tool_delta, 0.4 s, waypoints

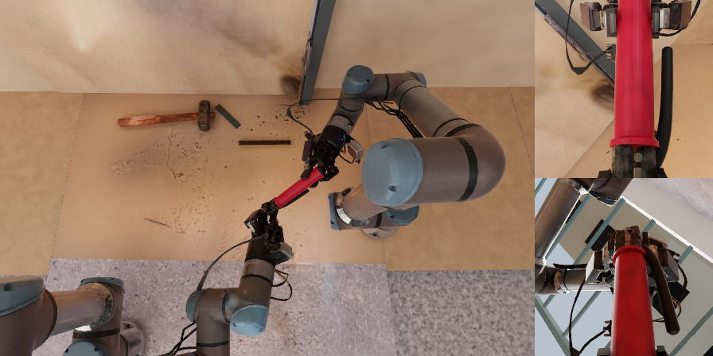R 115 794 254, -49 -17 -86, 64 60 -48, 33. L 6 851 181, 15 44 89, 64 64 -42, 31. Camera 1103, 0 95 31, 100 0 0

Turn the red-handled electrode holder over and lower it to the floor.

R500500500500500500467 L500500500500500500529
